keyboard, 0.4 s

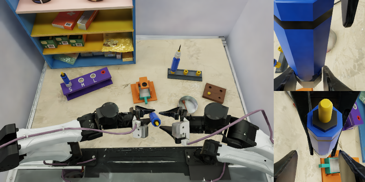R 93 671 248, -95 28 13, -6 -60 80, 47. L 62 718 289, 98 15 15, 4 59 -81, 28. Camera 949, 0 87 49, 100 0 0

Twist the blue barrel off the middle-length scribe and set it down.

R> a9 f2 w1 L> r1 x28
